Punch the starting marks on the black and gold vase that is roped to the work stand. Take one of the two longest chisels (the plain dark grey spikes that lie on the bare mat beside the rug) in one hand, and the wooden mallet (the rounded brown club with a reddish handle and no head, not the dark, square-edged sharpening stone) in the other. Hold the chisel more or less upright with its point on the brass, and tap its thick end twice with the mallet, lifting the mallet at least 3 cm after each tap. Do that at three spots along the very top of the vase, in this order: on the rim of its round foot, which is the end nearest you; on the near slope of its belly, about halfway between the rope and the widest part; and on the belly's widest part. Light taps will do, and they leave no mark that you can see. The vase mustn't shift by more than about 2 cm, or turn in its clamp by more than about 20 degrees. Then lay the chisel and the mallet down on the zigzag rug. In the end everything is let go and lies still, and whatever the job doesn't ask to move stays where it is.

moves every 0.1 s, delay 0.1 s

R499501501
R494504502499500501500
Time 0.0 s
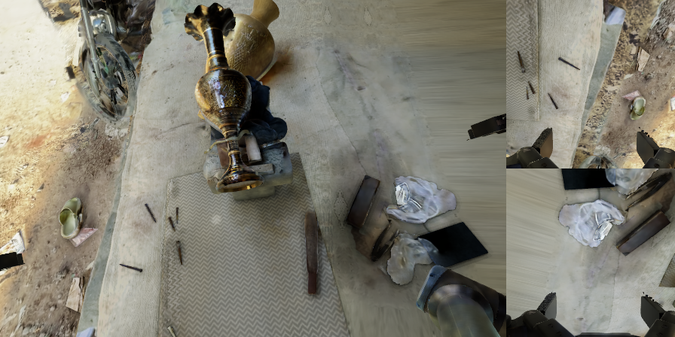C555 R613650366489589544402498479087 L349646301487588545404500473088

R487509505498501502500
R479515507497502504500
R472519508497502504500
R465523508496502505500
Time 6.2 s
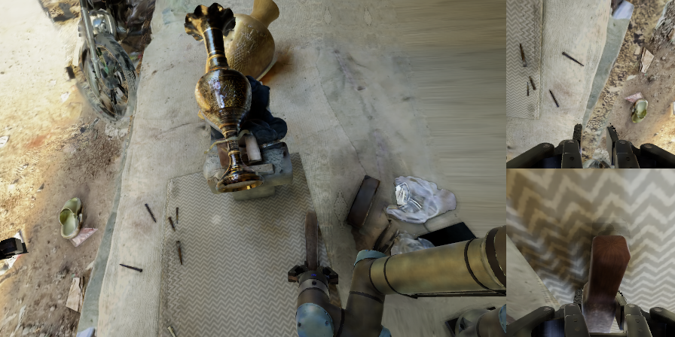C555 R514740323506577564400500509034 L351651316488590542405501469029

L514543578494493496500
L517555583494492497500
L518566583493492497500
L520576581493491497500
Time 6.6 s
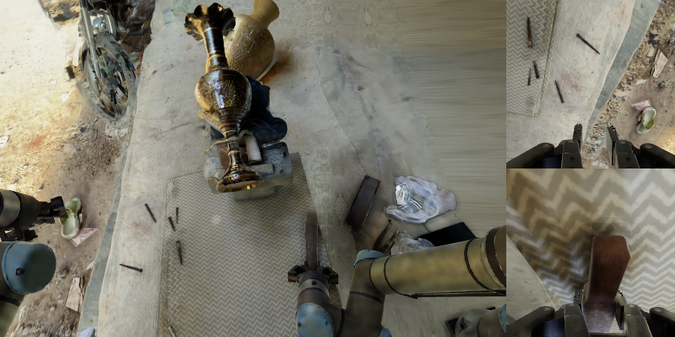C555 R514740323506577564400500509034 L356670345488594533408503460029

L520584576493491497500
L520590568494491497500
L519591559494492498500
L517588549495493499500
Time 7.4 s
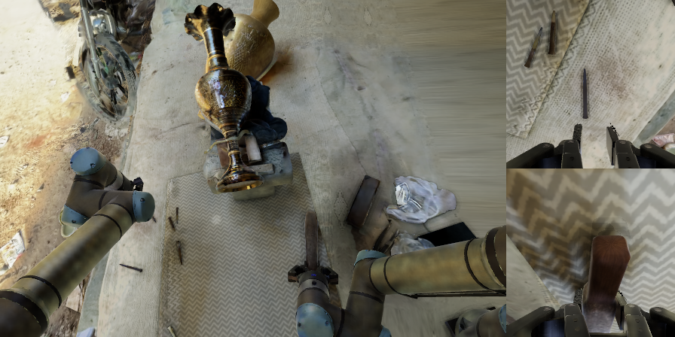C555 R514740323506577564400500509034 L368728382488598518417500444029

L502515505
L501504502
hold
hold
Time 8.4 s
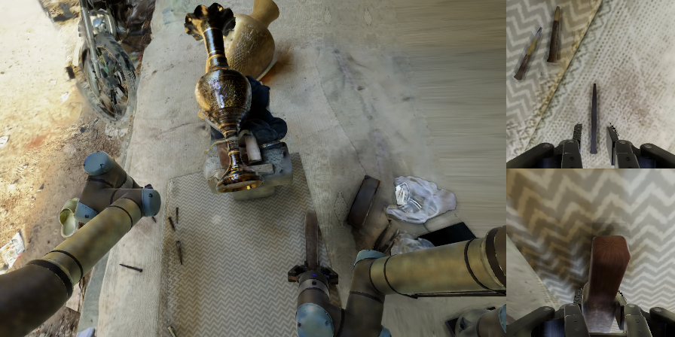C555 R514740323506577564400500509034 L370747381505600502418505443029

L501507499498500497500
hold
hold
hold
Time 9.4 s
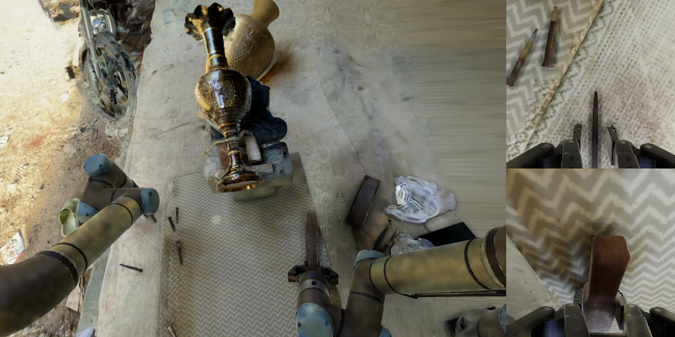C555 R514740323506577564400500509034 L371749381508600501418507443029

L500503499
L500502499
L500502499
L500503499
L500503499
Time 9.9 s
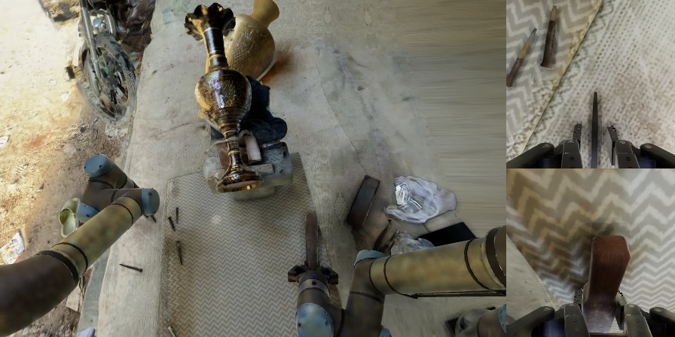C555 R514740323506577564400500509034 L371750381508600501418507443029

L500502500
L500502500
hold
L500501500
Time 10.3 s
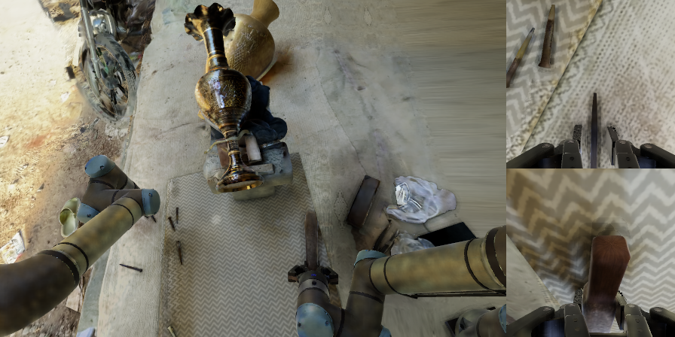C555 R514740323506577564400500509034 L371751381508600500418507443029

L500501500
L500502500
L500502500
L500500500
hold
L500499500
hold
L500499500500500500472
L500500500500500500472
L500500500500500500472
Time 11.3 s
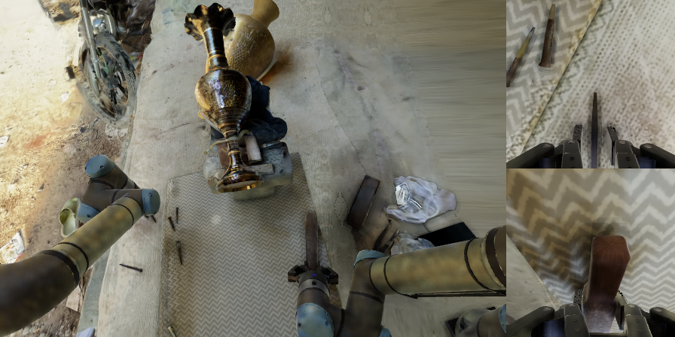C555 R514740323506577564400500509035 L371751381508600500418507443013

L500500500500500500488
L500500500500500500493
L500500500500500500493
L500500500500500500493
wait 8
R499484497500500502490 L506481497502501500493
R498468493501499504490 L513462495504503499493
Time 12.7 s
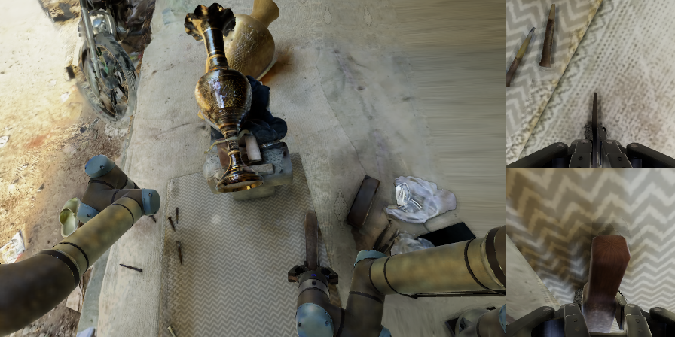C555 R514740323506577564400500509035 L371750381508600501418507443008

R496455491502498510490 L521448491511507499493
R495455491503497514490 L524450489516510498493
R494455494503496517490 L528453485519512498493
R493455495503496517490 L529454484519512498493
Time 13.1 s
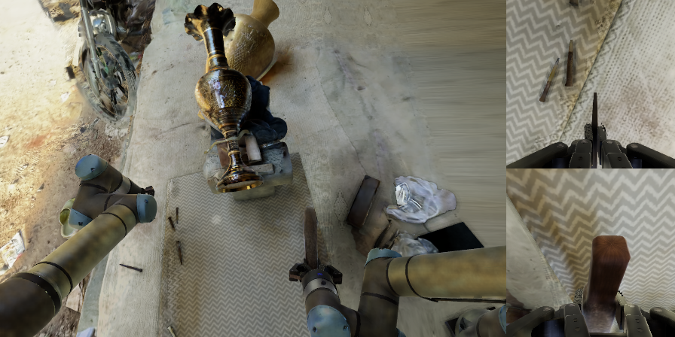C555 R512723320492575566401484506035 L379732377510598517413517454008

R492455496503496517490 L531456483519512498493
R491455497503496517490 L532456483519512498493
R490455499503496517490 L534458482519512497493
R489455500503496517490 L535458481519512497493
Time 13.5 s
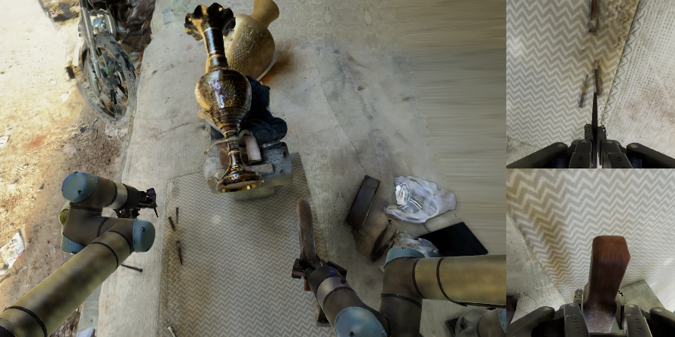C555 R509707319473569567407463500035 L391716371517591537408528474008

R488455501503496518490 L535460481519512497493
R488455502503496518490 L536460481519512498493
R487456503503496517490 L537461481519511498493
R487455503503497517490 L538461481519511498493
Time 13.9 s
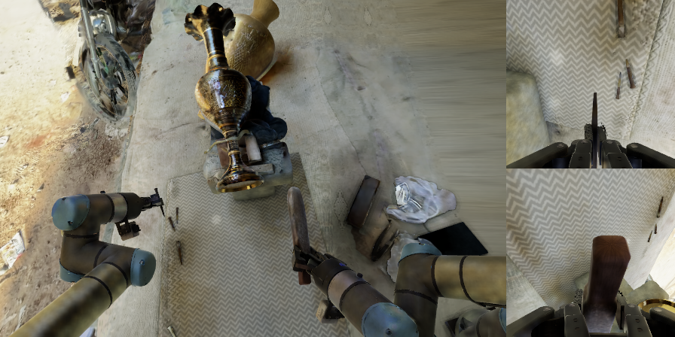C555 R504691319455559568417444494035 L404702365526580555406534495008

R485456504503496517490 L538461481519512498493
R485455505503496518490 L538462481519512498493
R484456506503496517490 L538462482519512498493
R483455506503497517490 L539463483519512498493
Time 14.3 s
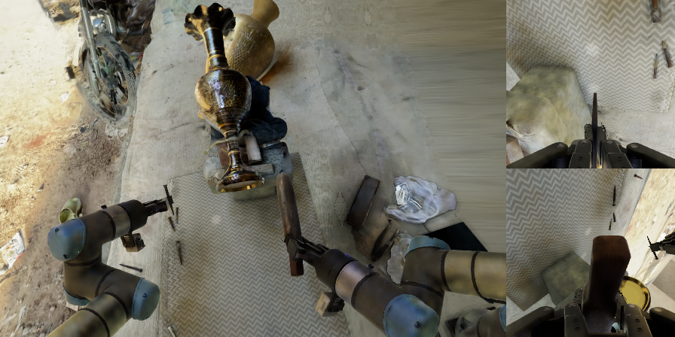C555 R499675321441545567432428488034 L418688358537564567408535517008

R482456507503497517490 L540463483519512498493
R482456507503496518490 L540463483519512498493
R481459508503496518490 L541463485519512497493
R480458508503496517490 L541463487519512498493
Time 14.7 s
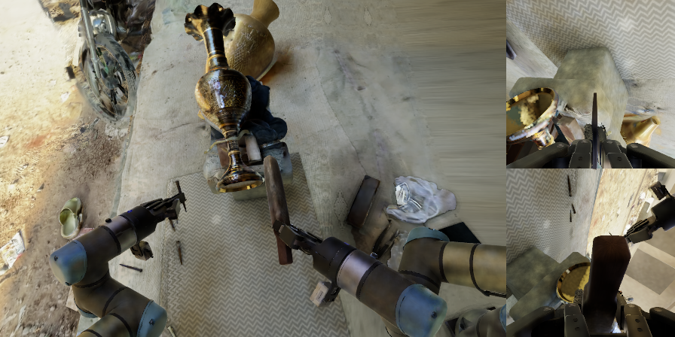C555 R492660323429528565450415483034 L432675353549546574413530539008

R479459508503496517490 L542463489519512498493
R479459508503496517490 L542463490519512498493
R477461509502496518490 L543463494519512497493
R476461509502497517490 L544463496519512497493
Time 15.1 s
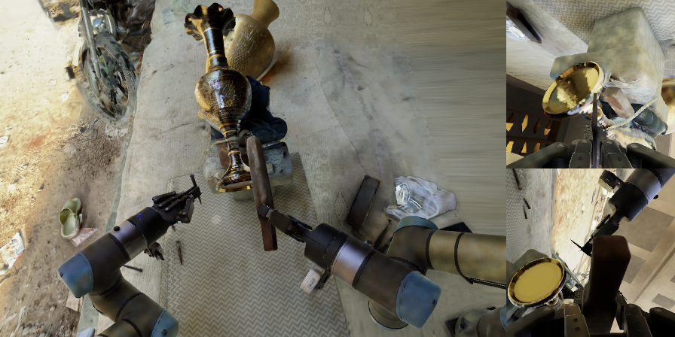C555 R484645326422510562470407478034 L448662349561526575421520558008

R475462509503497517490 L543463503518511498493
R475462509503497517490 L543463507518512498493
R473464508503496517490 L540465517519512498493
R472464508503496517490 L538467522519512498493
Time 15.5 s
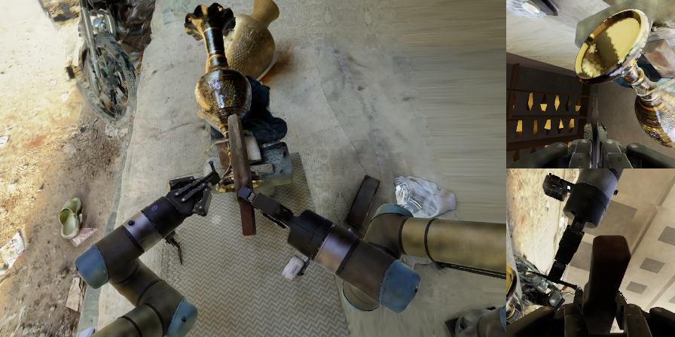C555 R475631329419491558492404474034 L463648352573508568431507572008

R482478505502497511490 L522480518512507499493
R492491502501498505490 L510491507505503499493
hold
hold
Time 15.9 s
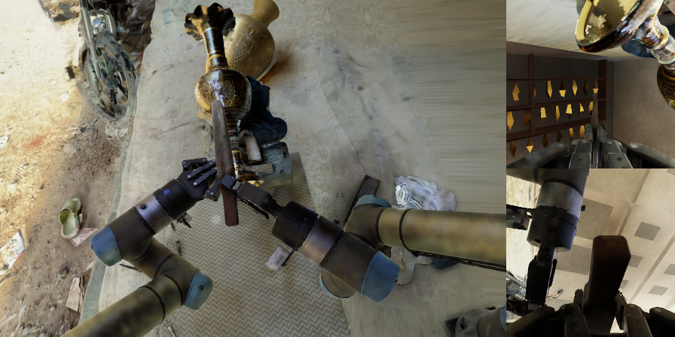C555 R470626330419482556502404473034 L469643357577499564436499577008

hold
hold
L500513501
L501535501
L500544500
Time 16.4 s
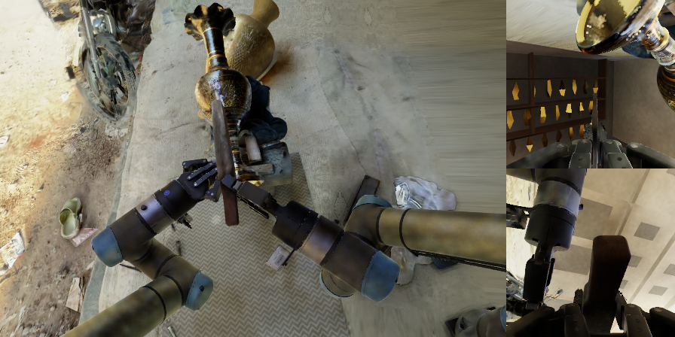C555 R470626330419482556502404473035 L469648357577499564436500577008

L500529499
L500509499
hold
hold
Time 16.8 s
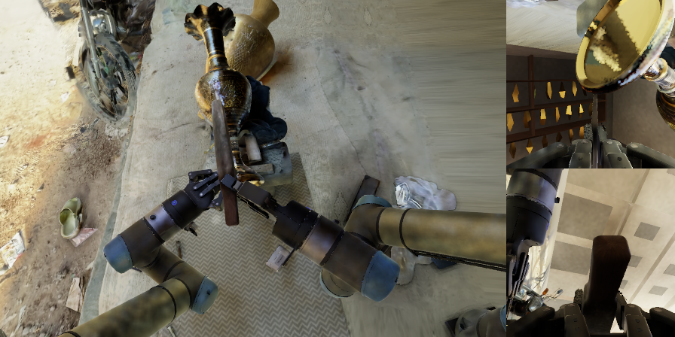C555 R470626330419482556502404473035 L469655356577500564436500577008

hold
R500506500
R500512499
R500511499
R500511499
R500513499
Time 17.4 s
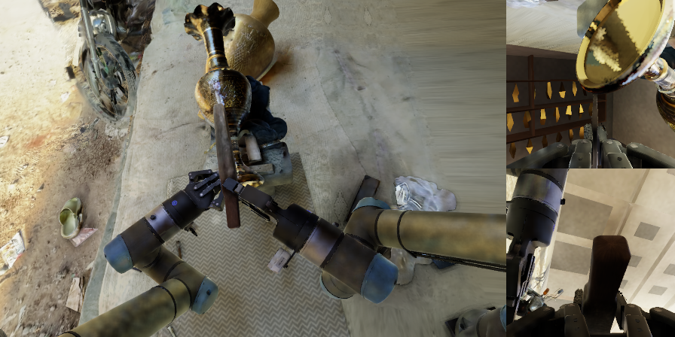C555 R471628330419482556502404472035 L469655356577500564436500577008

R499512499
R499512499
R499513499
R500512499
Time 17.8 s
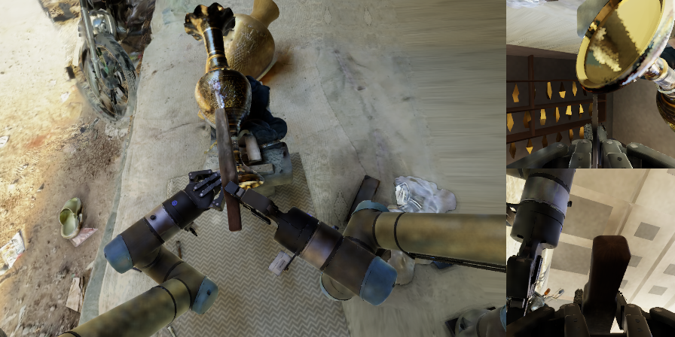C555 R471633330419482556502404472035 L469655356577500564436500577008

R500512499492500499490
R500514499484500499490
R500511498485500499490
R500511499485500500490
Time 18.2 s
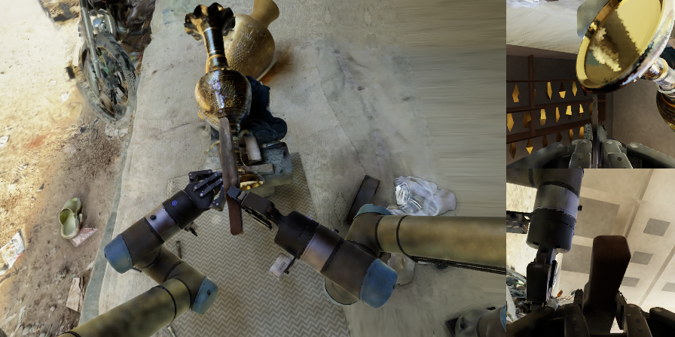C555 R471638329419491558501401486034 L469655356577500564436500577008

R500513499484500499490
R500511499486500500490
R499496499502500500490
R498485499515500500490
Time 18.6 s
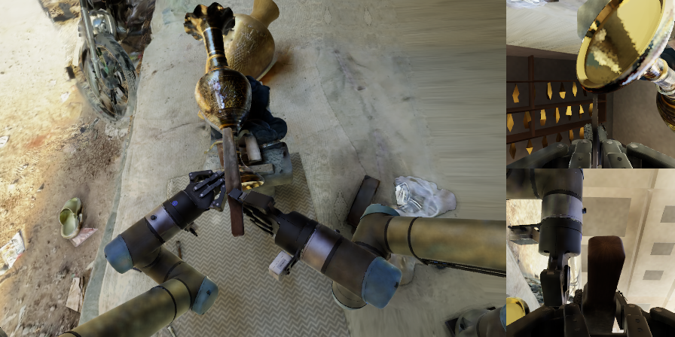C555 R471640329419499559501400499035 L469655356577500564436500577008

R499476499522500501490
R499475499522500501490
R499490500514500501490
R499506501506500500490
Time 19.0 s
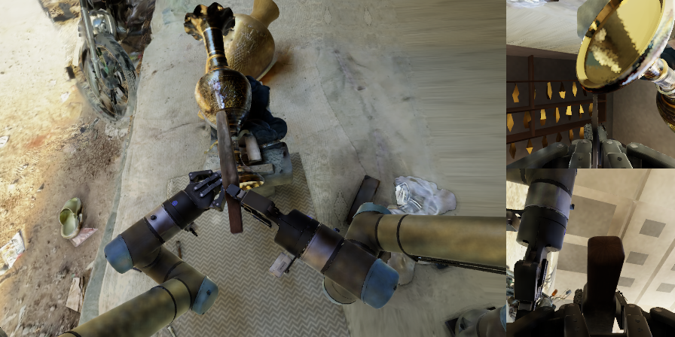C555 R471632329419482556502404473035 L469655356577500564436500577008

R499518501492500499490
R500518501484500499490
R500512500485500499490
R500510499487500500490
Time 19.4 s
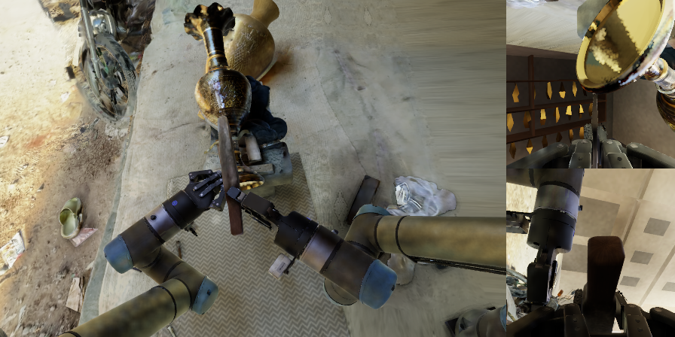C555 R471638329419491558501401486035 L469655356577500564436500577008

R499510499487500499490
R500511499486500499490
R500497499500500500490
R500485499513500501490
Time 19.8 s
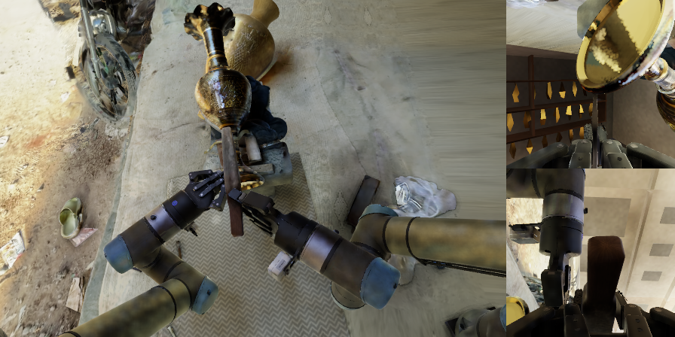C555 R471640329419499559500400498035 L469655356577500564436500577008

R499476499522500501490
R499474499522500501490
R499484500514500500490
R499493501506500500490
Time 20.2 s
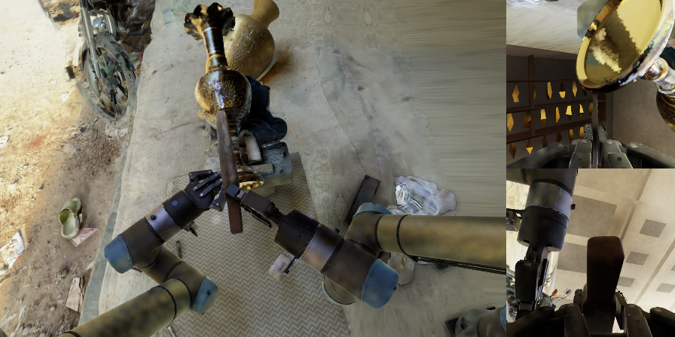C555 R471632329419482556502404473035 L469655356577500564436500577008

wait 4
R499497501 L500496501
R500494502 L499493502
R497482521 L497482522499502500493
R496472540 L495474540499504500493
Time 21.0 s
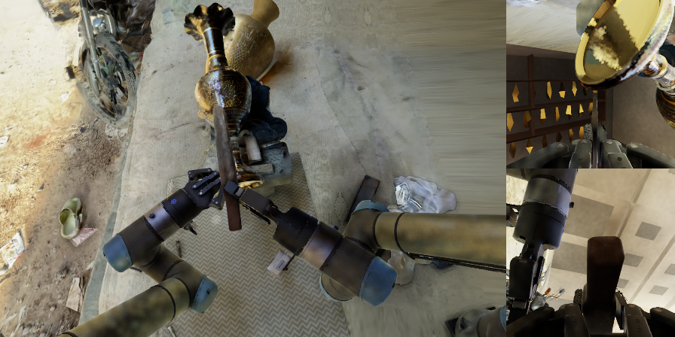C555 R470630331419483556501404472035 L469652358577500564436500577008

R494465554 L494467554500506500493
R494467553 L494470553500506500493
R494467553 L494470553500506500493
R494468554 L494470554499506501493
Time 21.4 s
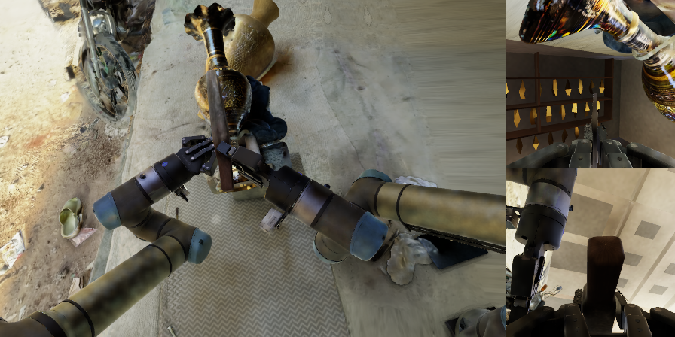C555 R468617350419482556502404472035 L466640378582499558442500582008

R494468554 L494470554500506501493
R493468554 L494470554500506500493
R493468554 L494471553500506500493
R493468554 L494470553499506500493
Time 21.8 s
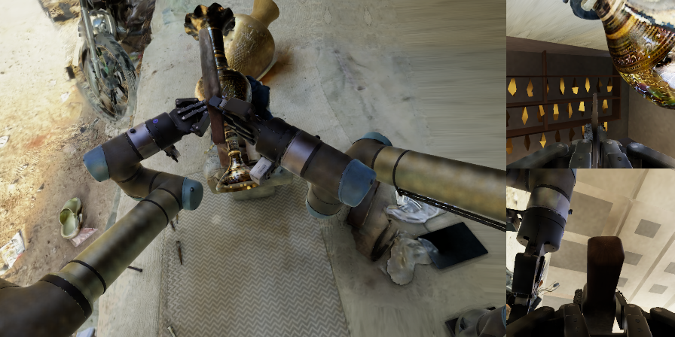C555 R465605370419482556502404472035 L463628397586499551449499586008

R496480534 L496482534499504500493
R498493515 L499495515
R500502500 L501504501
L501503501
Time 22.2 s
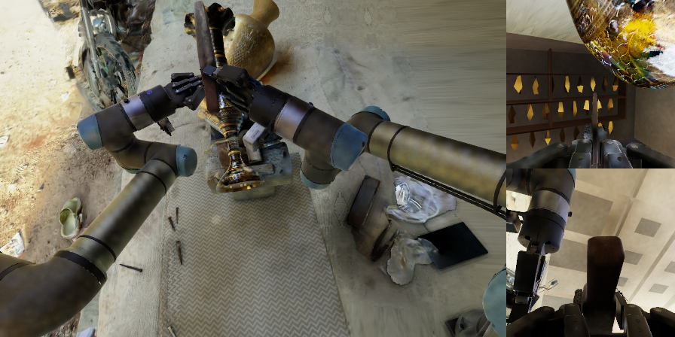C555 R464600378419482556502404472035 L462623405587499549451500587008

L501503501
L501503500
L501503500
L501502500
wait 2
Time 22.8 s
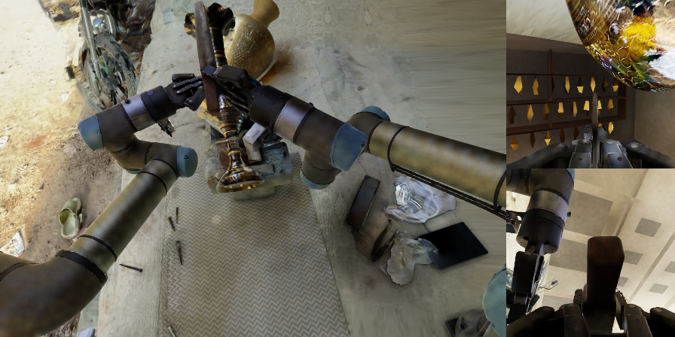C555 R464601378419482556502404472035 L462624405587500548452500587008

hold
L500504500
L500508500
L500511500
L500510500
L500509500
L500508500
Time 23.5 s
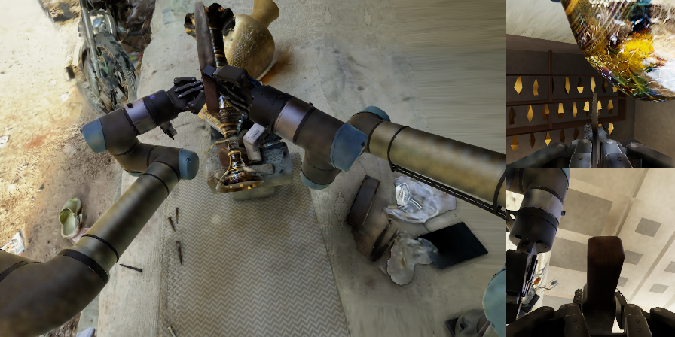C555 R464601378419482556502404472035 L462627405587500548452500587008

L500508500
L500507500
L500506500
L500505500
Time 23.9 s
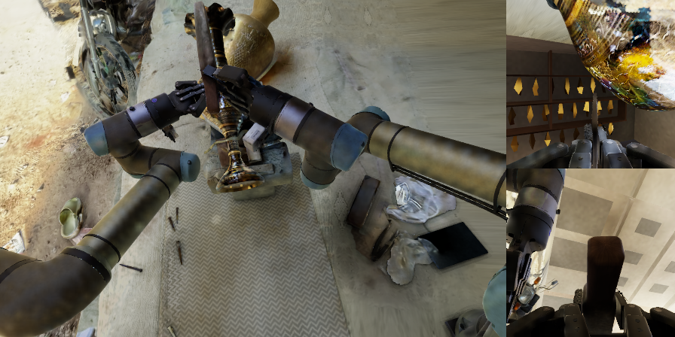C555 R464601378419482556502404472035 L462630405587500548452500587008

L500505500
L500505499
L500504499
L500504500
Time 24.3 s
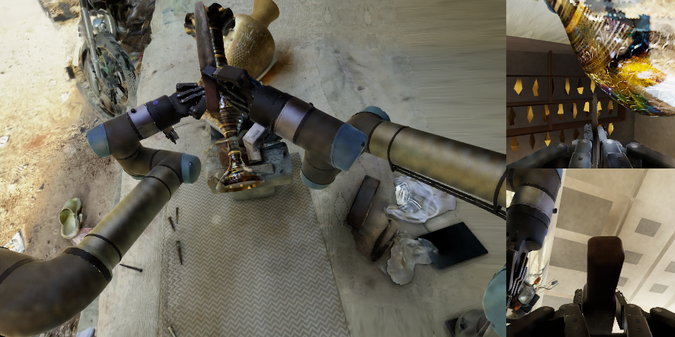C555 R464601378419482556502404473035 L462631405587500548452500587008

L500503500
L500503500
L500503500
L500503500
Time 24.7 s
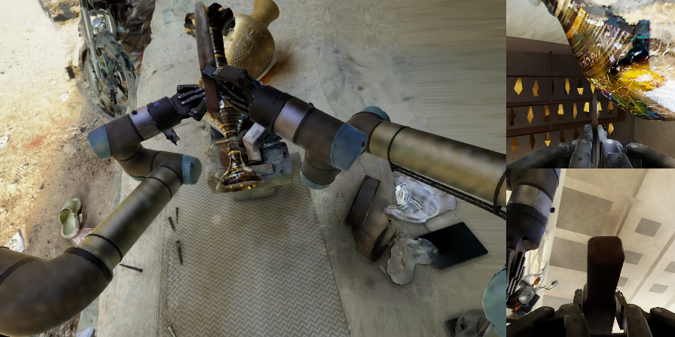C555 R464601378419482556502404473035 L462632405587500548452500587008

L500504500
L500503500
L500503500
L500503500
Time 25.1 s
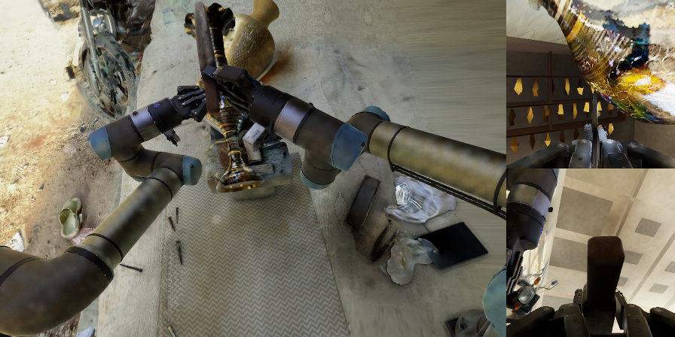C555 R464601378419482556502404473035 L462633405587500548452500587008

L500503500
L500503500
L500502500
hold
